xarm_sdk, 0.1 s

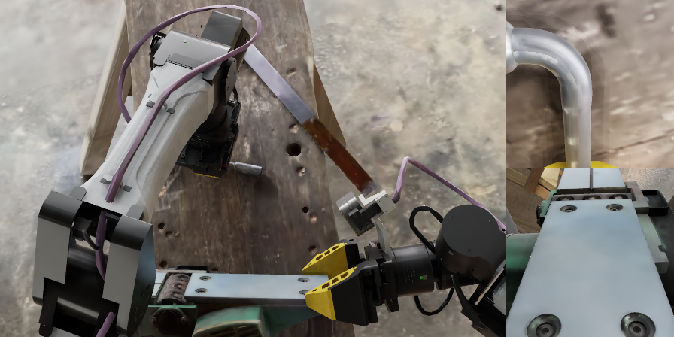R 178 -40 103, 11 99 -12, 48 -16 -86, 75. L 395 33 14, -9 -2 -100, 89 -46 -7, 9. Camera 73 61 839, 34 -9 -94, -25 -97 0
right.set_servo_cartesian([178.2, -40.0, 103.5, -97.8, -29.7, -2.5])
right.set_gripper_position(676)
left.set_servo_cartesian([395.1, 33.2, 13.9, -176.2, 3.3, 62.9])
left.set_gripper_position(79)

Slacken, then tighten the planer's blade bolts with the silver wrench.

right.set_servo_cartesian([178.3, -40.1, 103.4, -97.8, -29.7, -2.5])
right.set_gripper_position(584)
left.set_servo_cartesian([391.4, 35.0, 49.3, -175.8, 2.4, 61.0])
left.set_gripper_position(0)
